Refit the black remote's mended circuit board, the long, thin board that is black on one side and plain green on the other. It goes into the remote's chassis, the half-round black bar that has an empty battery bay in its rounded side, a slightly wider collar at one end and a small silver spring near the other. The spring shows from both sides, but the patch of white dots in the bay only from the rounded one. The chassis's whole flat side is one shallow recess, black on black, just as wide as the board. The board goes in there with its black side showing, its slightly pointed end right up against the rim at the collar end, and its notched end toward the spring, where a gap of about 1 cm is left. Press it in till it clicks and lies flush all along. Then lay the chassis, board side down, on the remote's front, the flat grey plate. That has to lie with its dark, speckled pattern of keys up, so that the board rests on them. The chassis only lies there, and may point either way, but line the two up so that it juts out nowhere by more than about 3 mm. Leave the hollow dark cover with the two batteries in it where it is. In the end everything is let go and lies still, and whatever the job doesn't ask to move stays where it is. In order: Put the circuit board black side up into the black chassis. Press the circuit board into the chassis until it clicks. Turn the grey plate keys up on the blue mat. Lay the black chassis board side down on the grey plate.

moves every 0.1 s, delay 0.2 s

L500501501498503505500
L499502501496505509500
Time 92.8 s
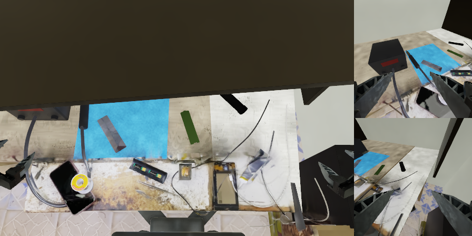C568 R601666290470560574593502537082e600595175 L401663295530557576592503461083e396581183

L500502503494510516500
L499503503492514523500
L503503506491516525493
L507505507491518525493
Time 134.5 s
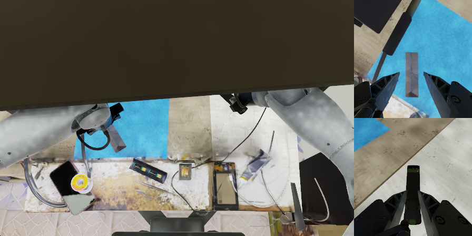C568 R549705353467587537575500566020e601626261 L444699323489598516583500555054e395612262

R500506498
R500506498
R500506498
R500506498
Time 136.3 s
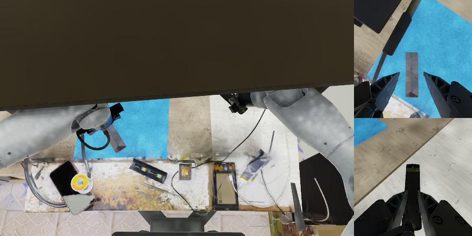C568 R549708354467586538575500566018e600626262 L444699323489598516583500555054e395612262

R501504497
R501504497
R501504497
R501504497
R501504497
R501504497
R501504497
R501504497
R501502497
R501499497
R501497497
R501495498
R501490500500500500521
R500485502500500500521
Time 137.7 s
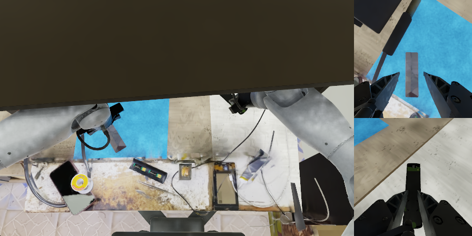C568 R549708352467587537575500566018e600625262 L444699323489598516583500555054e395612262

R500487504501500500512
R500492504
R500496503
R500496503
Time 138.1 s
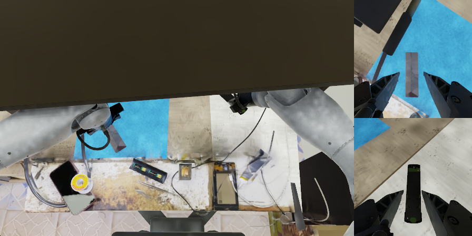C568 R549705352468588536575500567039e601624262 L444699323489598516583500555054e395612262

R499496503
R499496503
R499496502
R500498501
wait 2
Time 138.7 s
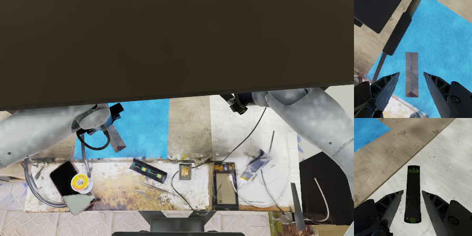C568 R549704352467587537575500567039e601624262 L444699323489598516583500555054e395612262

hold
L500506500
L500513499
L499521498
L499525498
L499520497
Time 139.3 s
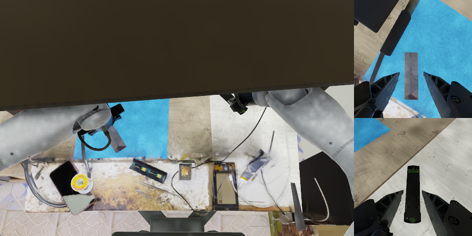C568 R549704352467587537575500567039e601624261 L444702323489598516583500555054e395613262

L500513497
L500506499499500500460
L500503499499500500460
L500501499500500500461
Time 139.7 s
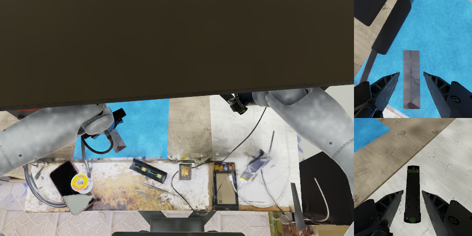C568 R549704352467587537575500567039e601624261 L444708323489598516583500555047e396615263

L500501499500500500462
L500501499500500500462
L500501499500500500462
hold
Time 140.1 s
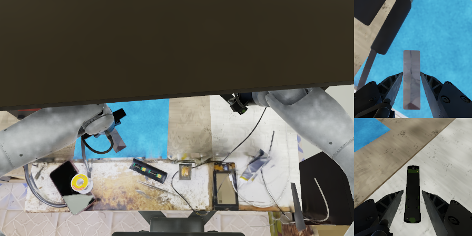C568 R549704352467587537575500567039e601624261 L444708323489598516583500555039e396615263

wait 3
L500492499
L500483499
L504474503502500496490
L508469506503501493490
L515475508506502488490
L522482510508503482490
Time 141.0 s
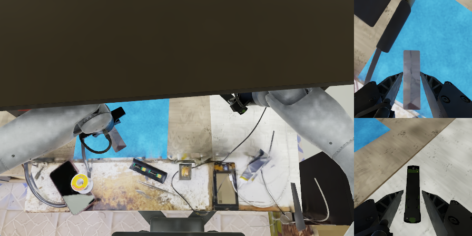C568 R549704352467587537575500567039e601624261 L445702321493599516584497555039e394613261

L523488505507504480490
L523489505507503481490
R499492500499500501500 L524489505507503481490
R498485499499501502500 L526489506507504480490
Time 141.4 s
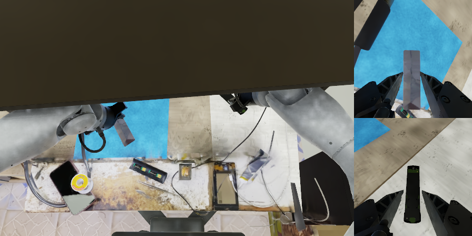C568 R549704352467587537575500567039e602624261 L455695325520595526582469549039e390609255

R490479494495505511500 L525490505507504480490
R483479487491508520500 L524491506506503480490
R481483482488510525507 L524491506506503480490
R479487479486512527507 L525490507506504480490
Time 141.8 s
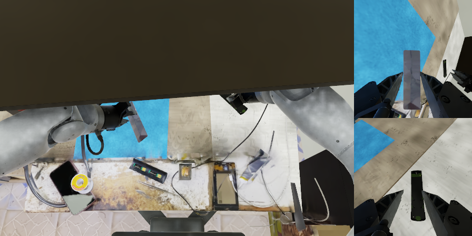C568 R546697351459584534577513562039e603623260 L468691327549580533570441539039e388609251

R479488478486513527507 L527491506506505480490
R479489478486512527500e505506483 L527490507506504480490
R478489477486511528505e504505483 L528491506505504480490
R479488478486512527500 L529490507505505480490
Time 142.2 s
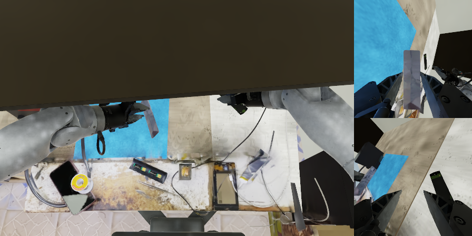C568 R536689344432567529572555542048e605626254 L480686329573558536550418528039e390613251

R478488477485512528506 L530490507505506479490
R477489477486511528500 L530490508505505479490
R477489477486511528506 L531491508505505480490
R475488476486511528500 L532490507505506480490
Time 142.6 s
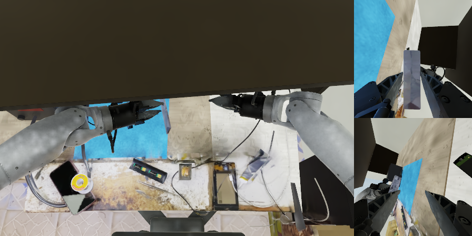C568 R527682337414540532547587516055e606629246 L492681331590529533524405518039e396622256

R475491479488509524500 L526491507503504484490
R474493481490507519500 L520494506502503488490
R472496487494504511500 L510496504502502494490
R469500491497501505500 L503500503
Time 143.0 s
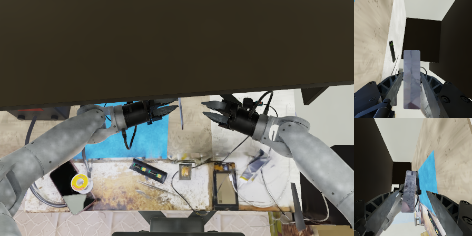C568 R518676330410514542513599494060e604634238 L503677333596502527499401511039e407631261

R472500495 L499499502
R476500495e488513497 L500498502
R487500496e492509496 L500498502
R494499497 L500498502
